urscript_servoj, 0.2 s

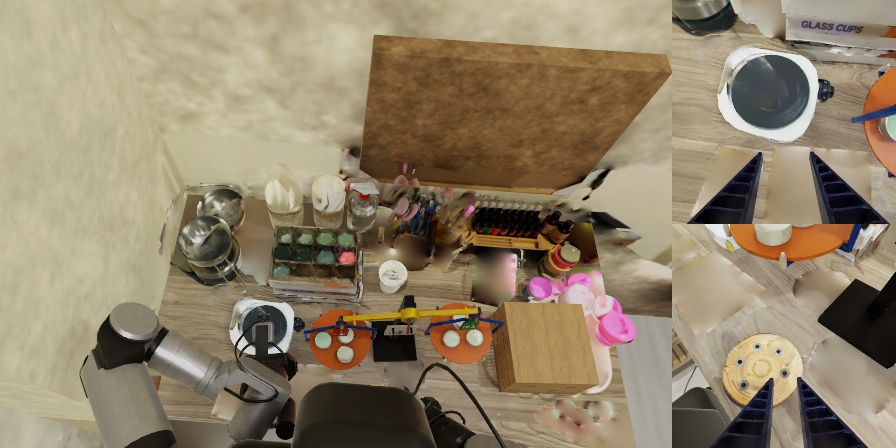R joints -14 -75 72 -126 35 21 -14, 236 -138 59, 50 59 -63, 76 -65 0, 24. L joints -76 54 -100 -140 25 91 -35, 311 154 132, 57 8 -82, 14 -99 0, 46. Camera 31 14 1301, 48 1 -88, 7 -100 2
servoj([-0.2525, -1.3014, 1.2546, -2.1924, 0.6070, 0.3599, -0.2467]) # right
rq_move(197) # right
servoj([-1.3229, 0.9429, -1.7459, -2.4469, 0.4347, 1.5894, -0.6140]) # left
rq_move(142) # left

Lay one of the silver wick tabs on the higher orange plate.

servoj([-0.2609, -1.2966, 1.2635, -2.1893, 0.6013, 0.3612, -0.2544]) # right
rq_move(199) # right
